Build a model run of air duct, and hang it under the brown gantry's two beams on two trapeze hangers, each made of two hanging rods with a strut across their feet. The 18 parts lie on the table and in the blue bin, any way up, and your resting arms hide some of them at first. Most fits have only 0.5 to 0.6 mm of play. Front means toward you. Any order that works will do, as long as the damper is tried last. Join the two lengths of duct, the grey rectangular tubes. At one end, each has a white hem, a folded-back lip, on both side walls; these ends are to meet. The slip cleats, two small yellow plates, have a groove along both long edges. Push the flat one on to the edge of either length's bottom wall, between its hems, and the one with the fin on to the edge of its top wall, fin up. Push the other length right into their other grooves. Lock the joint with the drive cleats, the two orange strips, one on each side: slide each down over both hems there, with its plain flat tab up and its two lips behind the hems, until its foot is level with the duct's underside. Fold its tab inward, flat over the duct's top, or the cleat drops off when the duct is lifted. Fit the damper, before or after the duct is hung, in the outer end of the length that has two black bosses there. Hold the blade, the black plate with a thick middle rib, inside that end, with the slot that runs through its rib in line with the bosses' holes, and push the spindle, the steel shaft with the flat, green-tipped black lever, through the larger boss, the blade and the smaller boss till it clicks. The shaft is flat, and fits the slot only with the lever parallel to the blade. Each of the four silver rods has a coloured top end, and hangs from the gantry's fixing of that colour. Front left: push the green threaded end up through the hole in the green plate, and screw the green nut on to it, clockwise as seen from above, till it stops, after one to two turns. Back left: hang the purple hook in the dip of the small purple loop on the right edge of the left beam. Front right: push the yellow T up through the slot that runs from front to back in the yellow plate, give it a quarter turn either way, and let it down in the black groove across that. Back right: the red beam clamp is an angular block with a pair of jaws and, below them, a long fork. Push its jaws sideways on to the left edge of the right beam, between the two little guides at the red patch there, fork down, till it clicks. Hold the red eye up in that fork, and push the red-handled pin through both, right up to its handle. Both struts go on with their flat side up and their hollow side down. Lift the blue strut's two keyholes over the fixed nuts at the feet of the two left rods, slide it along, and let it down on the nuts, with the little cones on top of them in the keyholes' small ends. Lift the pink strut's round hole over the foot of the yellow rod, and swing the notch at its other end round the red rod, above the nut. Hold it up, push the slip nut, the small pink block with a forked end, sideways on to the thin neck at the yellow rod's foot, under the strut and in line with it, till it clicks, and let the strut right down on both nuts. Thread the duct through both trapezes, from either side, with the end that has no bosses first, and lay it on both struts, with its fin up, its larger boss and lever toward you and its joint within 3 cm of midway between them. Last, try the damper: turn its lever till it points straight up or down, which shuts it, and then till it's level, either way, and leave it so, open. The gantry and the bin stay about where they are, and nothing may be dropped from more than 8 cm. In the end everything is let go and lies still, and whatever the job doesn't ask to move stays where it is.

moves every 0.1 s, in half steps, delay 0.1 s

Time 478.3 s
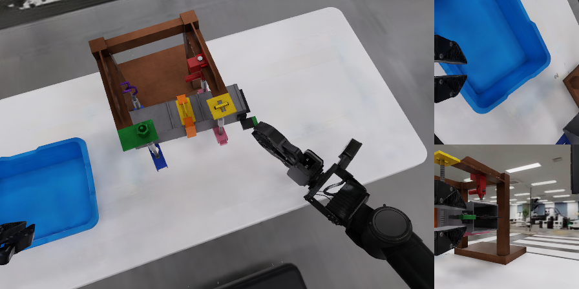C571 R520670317428501569501600499024e604632206 L399668261513588545596500472015e391569161

R538502460
R532502466
R529500469
R526502473
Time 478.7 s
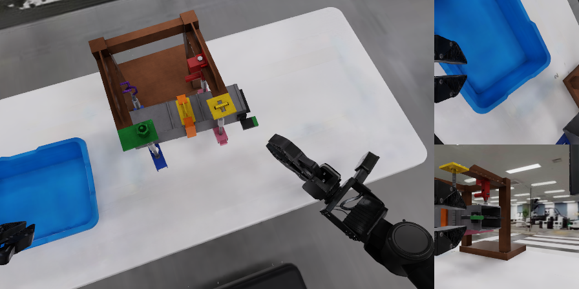C571 R528670309428501569501600499024e610628200 L399668261513588545596500472015e391569161

R520500479
R514500482
R513500485
R510500489
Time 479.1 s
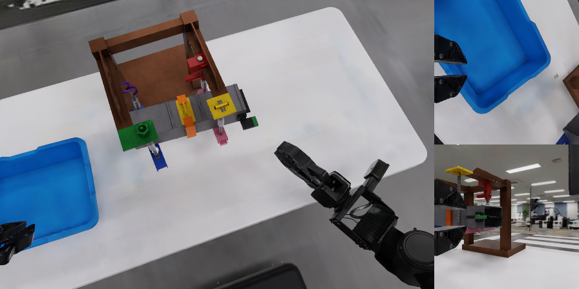C571 R532670305428501569501600499024e613626196 L399668261513588545596500472015e391569161

R509500490
R510500489
R510500489
R507500492
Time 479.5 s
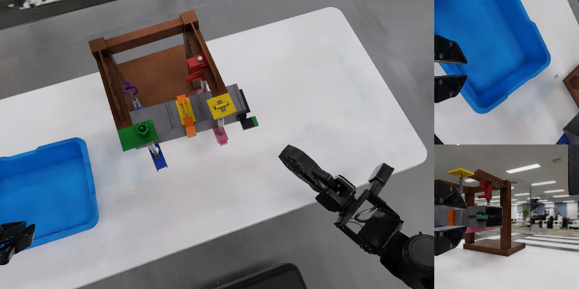C571 R535670303428501569501600499024e614624195 L399668261513588545596500472015e391569161

R502498494
hold
hold
hold
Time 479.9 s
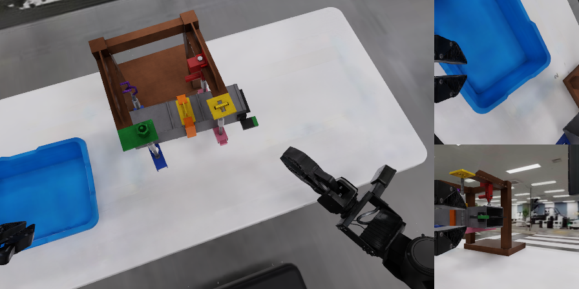C571 R535670302428501569501600499024e615624194 L399668261513588545596500472015e391569161

hold
hold
hold
hold
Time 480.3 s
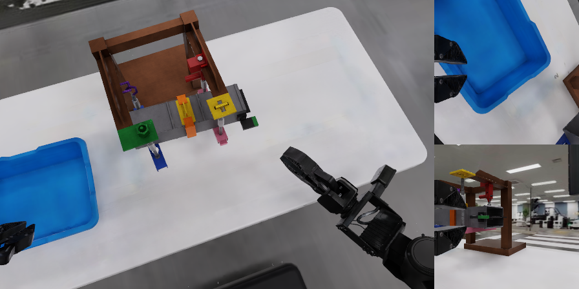C571 R535670302428501569501600499024e615624194 L399668261513588545596500472015e391569161

hold
hold
hold
hold
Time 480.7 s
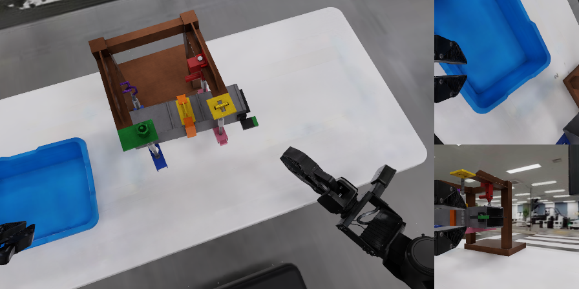C571 R535670302428501569501600499024e615624194 L399668261513588545596500472015e391569161

hold
hold
hold
